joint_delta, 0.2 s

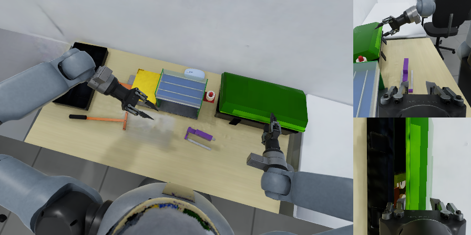R joints -121 -37 33 129 43 -31 62, 470 -302 142, 91 0 -41, 41 0 91, 50. L joints 121 13 -78 -106 -58 -4 67, 340 154 233, -14 -81 -57, -98 18 -1, 36. Camera 124 8 948, 30 8 -95, 25 -97 0

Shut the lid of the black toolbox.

R406501532477498496589499 L500500500500500500500499
